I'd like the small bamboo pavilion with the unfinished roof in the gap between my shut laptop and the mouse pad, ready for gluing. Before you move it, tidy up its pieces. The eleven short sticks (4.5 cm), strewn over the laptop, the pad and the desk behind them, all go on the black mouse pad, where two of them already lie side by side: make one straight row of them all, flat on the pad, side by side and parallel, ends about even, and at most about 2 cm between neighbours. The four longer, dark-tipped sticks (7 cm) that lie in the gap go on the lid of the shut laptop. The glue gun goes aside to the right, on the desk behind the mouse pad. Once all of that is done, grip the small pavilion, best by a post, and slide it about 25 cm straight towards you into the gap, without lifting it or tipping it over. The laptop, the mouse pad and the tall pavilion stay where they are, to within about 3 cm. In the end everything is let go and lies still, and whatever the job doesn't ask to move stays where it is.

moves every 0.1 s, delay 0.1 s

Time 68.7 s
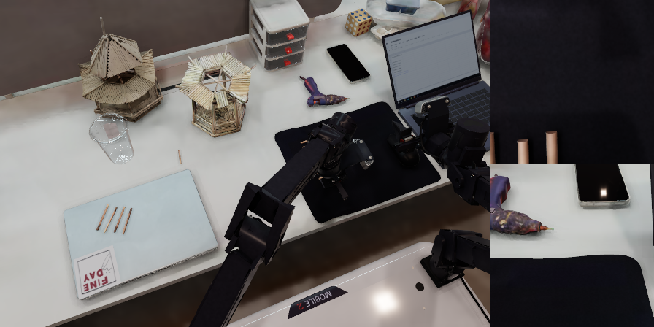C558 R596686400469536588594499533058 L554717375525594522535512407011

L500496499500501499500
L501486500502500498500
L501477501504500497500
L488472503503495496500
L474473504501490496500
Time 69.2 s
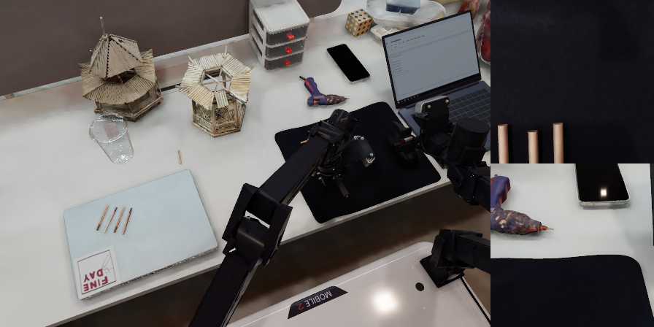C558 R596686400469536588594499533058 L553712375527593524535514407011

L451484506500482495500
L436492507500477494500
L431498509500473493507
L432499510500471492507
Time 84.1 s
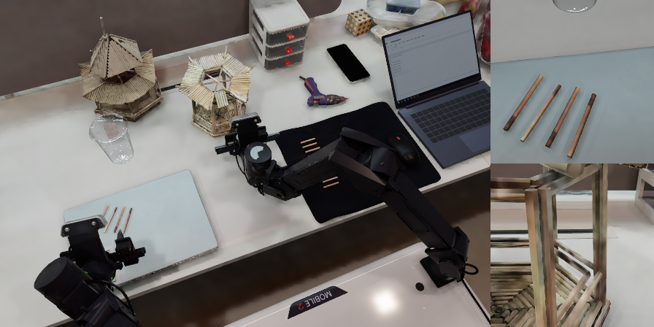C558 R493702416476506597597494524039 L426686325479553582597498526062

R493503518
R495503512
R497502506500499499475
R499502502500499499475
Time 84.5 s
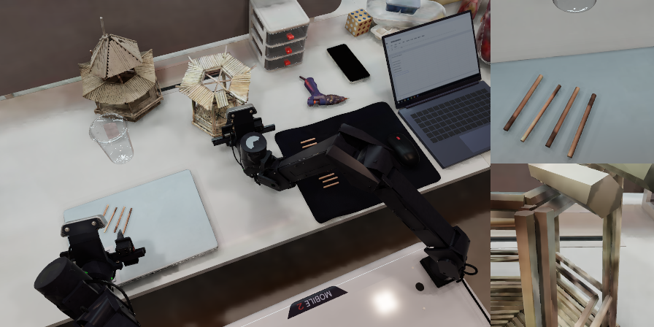C558 R491703421476506597597494525028 L426686325479553582597498526062

R500501501500499500486
hold
hold
hold
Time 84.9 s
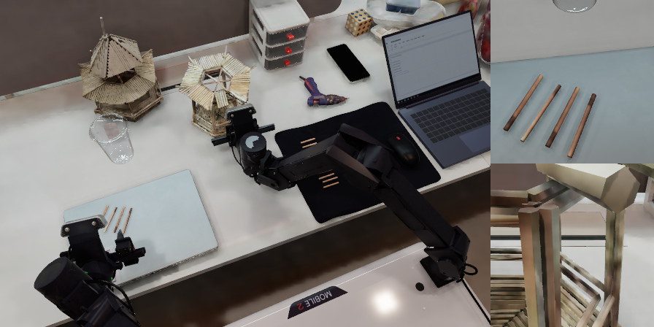C558 R491703421475507597597493525015 L426686325479553582597498526062

hold
R500500500500500500485
R500500500500500500485
R500501500500500500493
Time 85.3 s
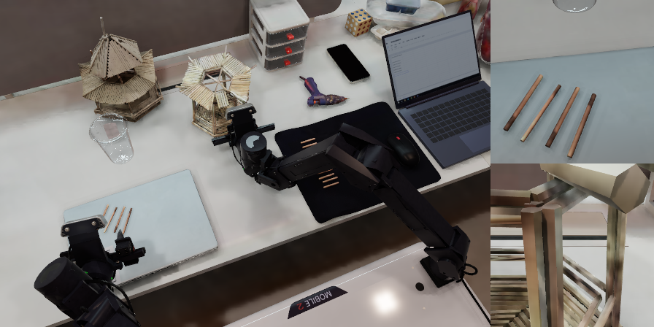C558 R491703421475507597596493526008 L426686325479553582597498526062

R500501500500500500493
R500501500500500500493
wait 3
R501500498
R501499496499500500493
R503499490
R505500484
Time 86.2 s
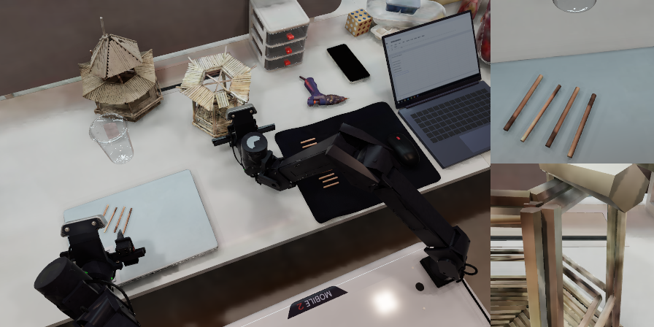C558 R491703420474507596596494526008 L426686325479553582597498526062

R507500476
R508499472
R509499470
R510499470
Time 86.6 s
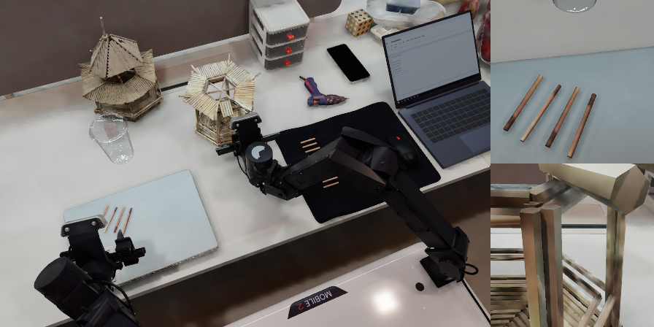C558 R494703411474507596596494527008 L426686325479553582597498526062

R511498470
R511498470
R511498470
R511498470499500499493
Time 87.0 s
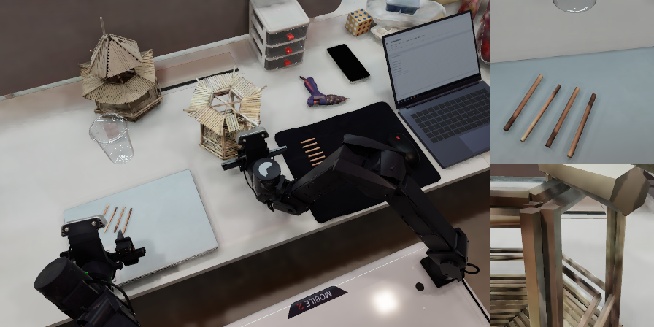C558 R498703401474507596596494527008 L426686325479553582597498526062

R511497470
R511497470
R510498470
R510498470
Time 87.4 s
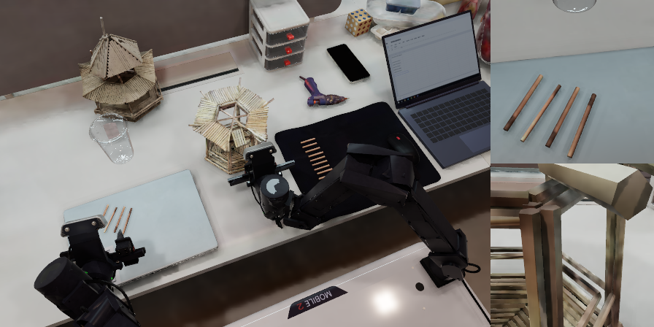C558 R502703389473508596596493527008 L426686325479553582597498526062

R510497470
R511497470
R511497470
R511497471
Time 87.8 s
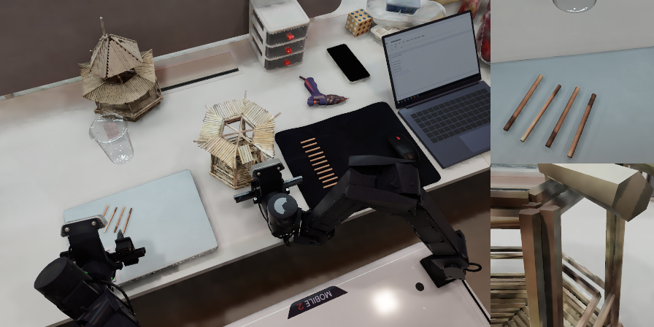C558 R506703377473508596596493527008 L426686325479553582597498526062

R511498471
R511498472
R510498476
R508498480
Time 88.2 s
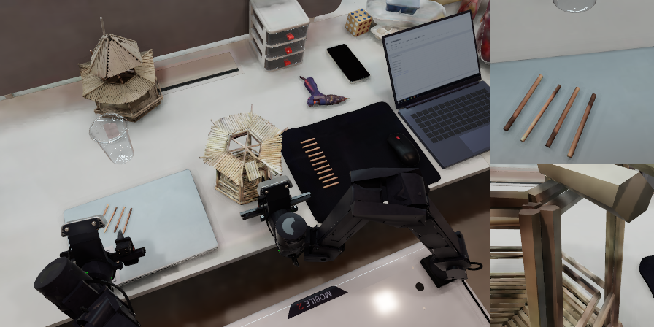C558 R509703368473508596596493528008 L426686325479553582597498526062

R506497487
R504497491
R502497496
R501497498
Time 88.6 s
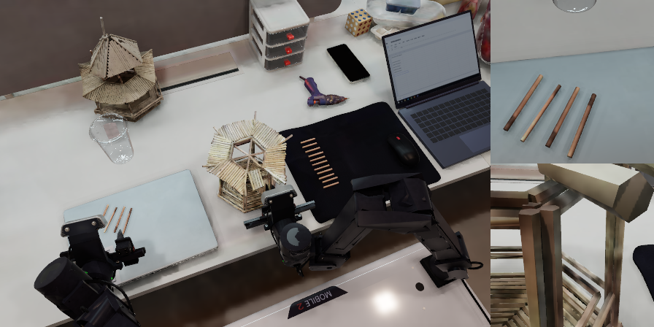C558 R511703363473508596596493527008 L426686325479553582597498526062

R501497499
R501498499
R501497499
R501498500
hold
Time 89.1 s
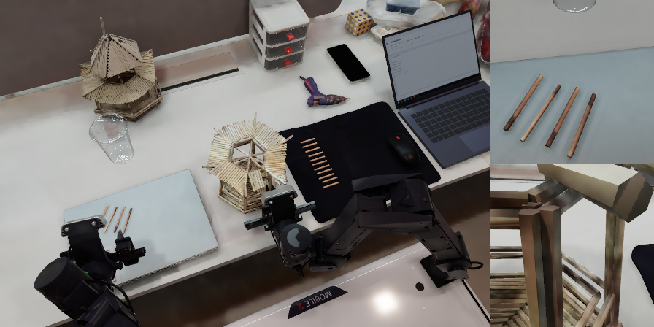C558 R511703363473508596596492527008 L426686325479553582597498526062

hold
R500498500499501501515
R500499500499501501515
R500500500500500500526
R500503500500500498516
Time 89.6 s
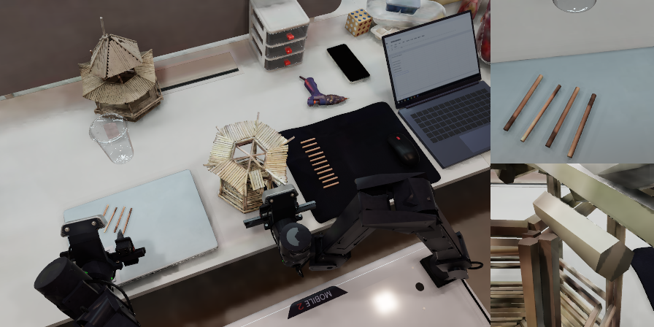C558 R511701363474508596596494526024 L426686325479553582597498526062

R501503495500500499508
R502503490
R507500479499498499520
R512498471499497500520
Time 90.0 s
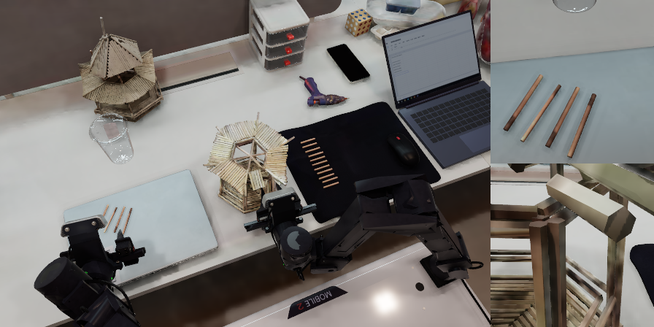C558 R512702359473508596596493528044 L426686325479553582597498526062

R516490470498493502540
R518484474497489503534
R514484485497491503521
R508490491498494501505
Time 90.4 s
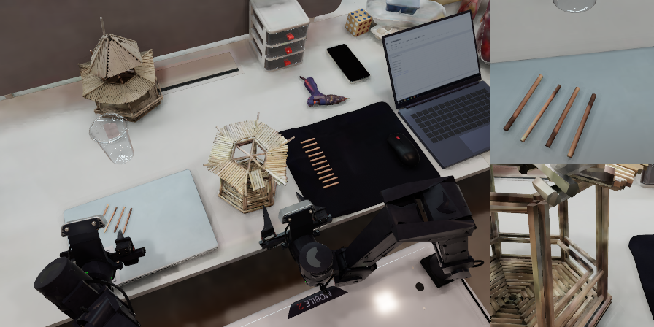C558 R518696349463510592593497538087 L426686325479553582597498526062

R503497496499497499500
R501500498
hold
hold
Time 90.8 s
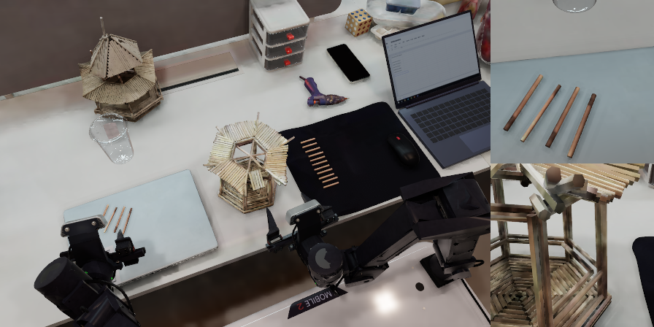C558 R520696349461511591592496540087 L426686325479553582597498526062

hold
hold
hold
hold
hold
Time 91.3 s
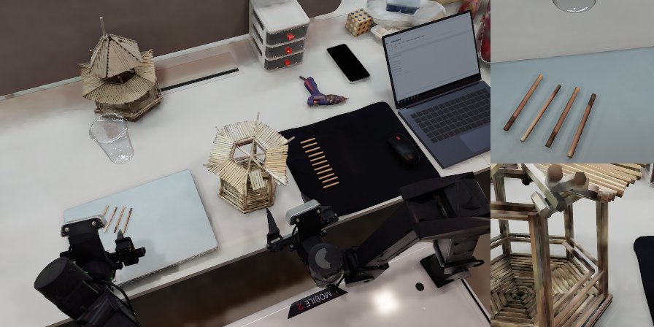C558 R519696348460511591592496540087 L426686325479553582597498526062

hold
hold
hold
hold
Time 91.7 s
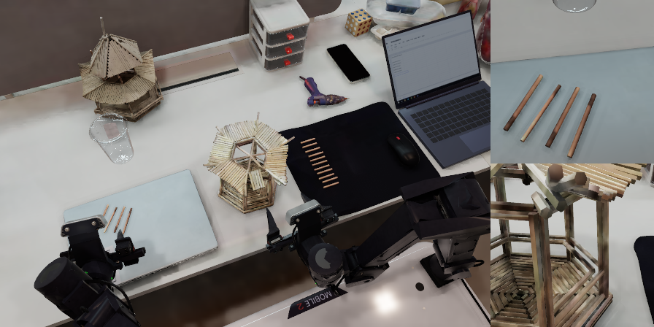C558 R519696348460511591592496540087 L426686325479553582597498526062

hold
hold
hold
